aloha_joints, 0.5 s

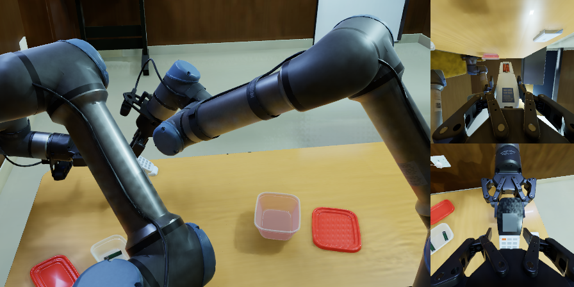R joints -38 -129 -83 -27 106 -25, 552 299 126, 9 55 -83, 98 -17 0, 75. L joints -53 -137 -74 -142 47 -6, 562 334 143, -17 -98 -9, 98 -17 -1, 53. Camera -482 200 775, 85 -12 -51, -14 -99 0
[-0.925, -2.394, -1.290, -2.471, 0.829, -0.109, 0.61, -0.670, -2.256, -1.454, -0.465, 1.846, -0.428, 0.86]

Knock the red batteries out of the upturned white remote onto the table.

[-0.925, -2.394, -1.290, -2.471, 0.829, -0.109, 0.16, -0.677, -2.260, -1.454, -0.464, 1.849, -0.434, 0.37]
